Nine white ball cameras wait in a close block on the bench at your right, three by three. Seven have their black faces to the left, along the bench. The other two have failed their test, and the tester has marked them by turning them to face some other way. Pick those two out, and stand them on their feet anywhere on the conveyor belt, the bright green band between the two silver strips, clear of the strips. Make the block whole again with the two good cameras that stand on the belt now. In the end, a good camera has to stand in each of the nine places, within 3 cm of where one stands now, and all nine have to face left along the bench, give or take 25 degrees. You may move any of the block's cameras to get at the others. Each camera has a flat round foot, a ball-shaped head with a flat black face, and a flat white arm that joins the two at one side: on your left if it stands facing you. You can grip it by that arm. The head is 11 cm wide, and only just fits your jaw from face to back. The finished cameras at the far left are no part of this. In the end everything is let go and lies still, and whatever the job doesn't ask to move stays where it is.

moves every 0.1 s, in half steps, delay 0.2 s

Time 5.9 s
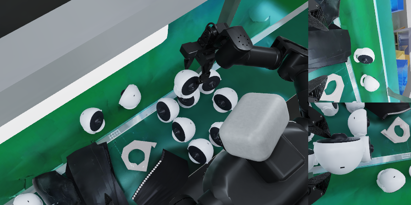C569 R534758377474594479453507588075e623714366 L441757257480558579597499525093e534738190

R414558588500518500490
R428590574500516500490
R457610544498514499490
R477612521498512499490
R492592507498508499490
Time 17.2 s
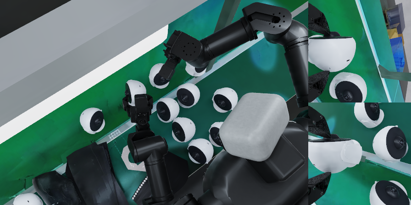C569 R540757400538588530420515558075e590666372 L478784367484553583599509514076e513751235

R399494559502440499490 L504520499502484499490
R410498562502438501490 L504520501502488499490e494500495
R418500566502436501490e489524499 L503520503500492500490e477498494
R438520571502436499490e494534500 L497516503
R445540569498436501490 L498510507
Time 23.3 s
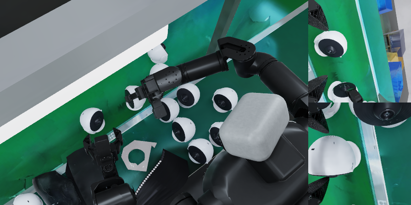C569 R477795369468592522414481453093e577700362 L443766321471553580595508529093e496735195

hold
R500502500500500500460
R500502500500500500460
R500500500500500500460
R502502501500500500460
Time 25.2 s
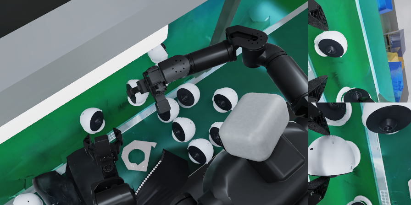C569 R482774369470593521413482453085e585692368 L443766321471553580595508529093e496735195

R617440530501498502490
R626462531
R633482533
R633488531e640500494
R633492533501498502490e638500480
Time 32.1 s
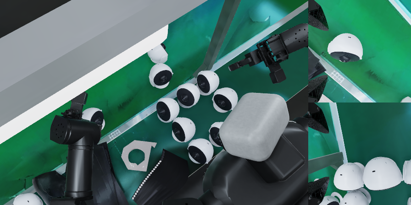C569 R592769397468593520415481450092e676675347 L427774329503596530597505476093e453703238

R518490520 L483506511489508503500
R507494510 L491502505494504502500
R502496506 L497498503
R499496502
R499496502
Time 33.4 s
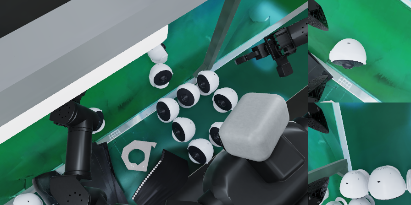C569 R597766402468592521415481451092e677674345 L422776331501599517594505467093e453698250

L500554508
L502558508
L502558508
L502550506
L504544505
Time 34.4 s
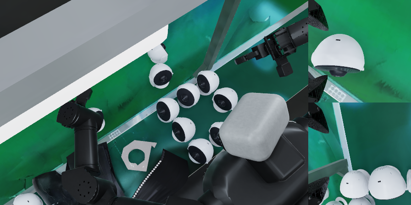C569 R597766402468592521415481451092e677674345 L422795335501599517595505468093e458706256

hold
hold
L499500498499498498460
L499500498499498498460
L498500501500498500460
L499500502502500499460
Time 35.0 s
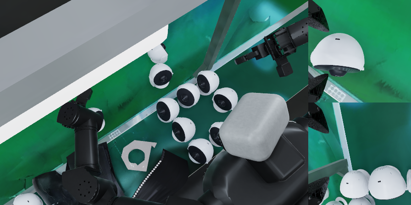C569 R597766402468592521415481451092e677674345 L422796335501599517595504468082e458706256

L501500502502500499460
L501500502500500500460
hold
hold
hold
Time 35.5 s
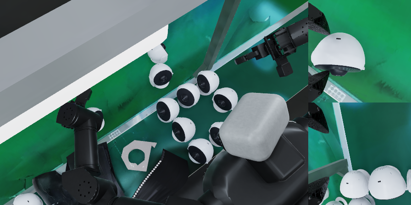C569 R597766402468592521415481451092e677674345 L422796335501599517595504469077e458706256

hold
L501480502
L501462502
L501414504
L502378501
L524358512505520503490
L548360515502538501490
L584392517501548502490
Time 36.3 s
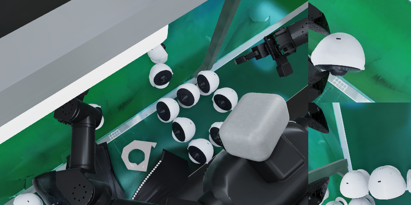C569 R597766402468592521415481451092e677674345 L425775335503599517594503465077e454699254

L604418519503554503490
L629458518502560499490e497492490
L629478518501562502490e501504502
L633494519500564500490
L635498520500566500490
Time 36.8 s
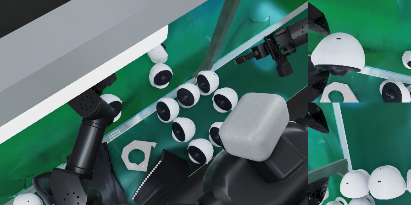C569 R597766402468592521415481451092e677674345 L448758339509599515570504429077e451690250

L629498520500564500490
L629496520500566500490
L629496518502566499490
L630496517502564499490
L632498517500564500490
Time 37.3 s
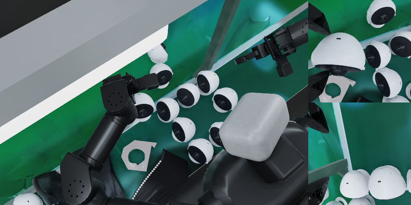C569 R597766402468592521415481451092e677674345 L481758344515599507520504402077e454691258

L634498516500564500490
L632498517500562500490
L634498514500560500490
L638500513500556500490
L639504511501554502490
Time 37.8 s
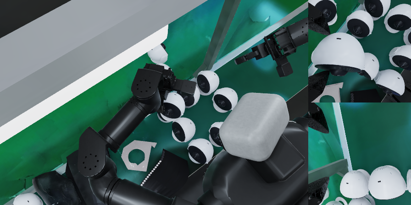C569 R597766402468592521415481451092e677674345 L515758347517598498464504407077e462692274

L636518509501550502490
L634532508500546500490
L597546504499532498490
L563554502499522498490
L525544501498512501490
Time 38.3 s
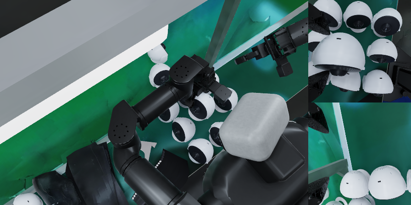C569 R597766402468592521415481451092e677674345 L548762350514599492428505431077e479693292

L514528498498508501490
L504512499
L502504499
hold
hold
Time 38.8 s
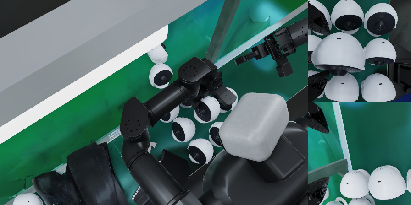C569 R597766402468592521415481451092e677674345 L554770350513599490422504438077e485697296

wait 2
L502516501
L503532503
L504552505500498500490
L507564508
L503572503
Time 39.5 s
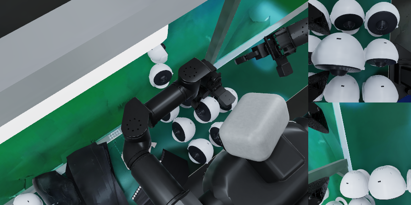C569 R597766402468592521415481451092e677674345 L554774351514599490422505438077e487698296

L500572500
L499564496e517544489
L501556496e517542489
L505540496
L502526499
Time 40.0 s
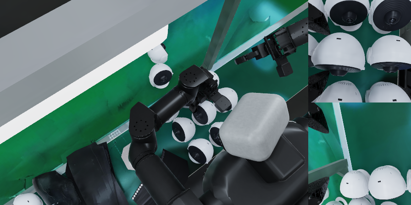C569 R597766402468592521415481451092e677674345 L555790352513599491422504438077e491706295

L499512498500500500517
L501504498500500500517
L500500500500500500515
L500500500500500500508
hold
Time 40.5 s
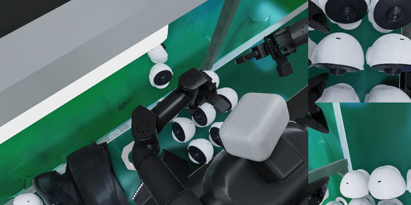C569 R597766402468592521415481451092e677674345 L555795352514599490422505437088e493709295

hold
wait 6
L498486501
L494472502
L490446507
L486428510
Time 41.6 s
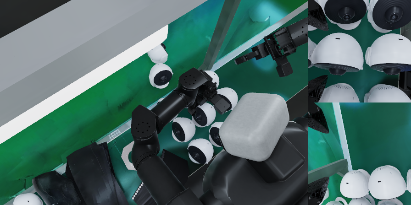C569 R597766402468592521415481451092e677674345 L555794352514599490422505438093e492708294

L460414506
L431410500e441472476
L394434488e422476456
L379458478
L362474470
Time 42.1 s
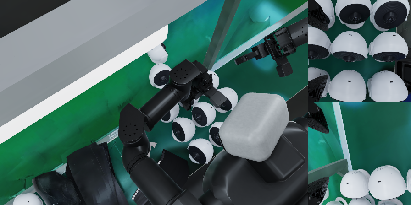C569 R597766402468592521415481451092e677674345 L545776352514599490422504438093e483702291

L364474470
L370476470
L375478473
L402482479
L425486485
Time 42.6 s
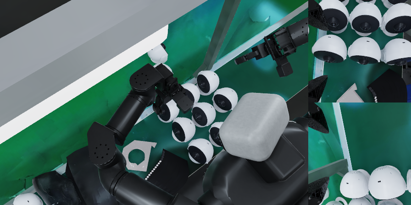C569 R597766402468592521415481451092e677674345 L514769344514599490422505438093e466697277

L455492490
L470494497
L487496498e493482498
L494496500e496484499
L493500498
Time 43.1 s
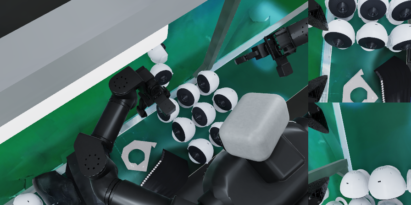C569 R597766402468592521415481451092e677674345 L501767341514599490422505438093e460694271

hold
hold
hold
hold
hold
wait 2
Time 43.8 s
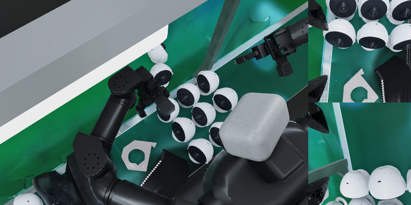C569 R597766402468592521415481451092e677674345 L500767341514599490422505437093e460693271

hold
hold
hold
hold
hold
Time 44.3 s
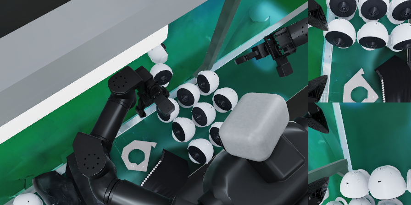C569 R597766402468592521415481451092e677674345 L500767341514599490422505437093e460693271

hold
hold
hold
hold
hold
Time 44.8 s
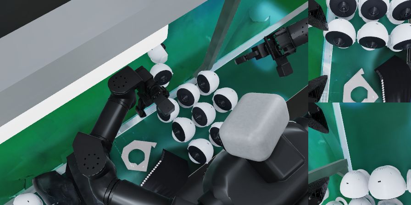C569 R597766402468592521415481451092e677674345 L500767341514599490422505437093e460693271

done
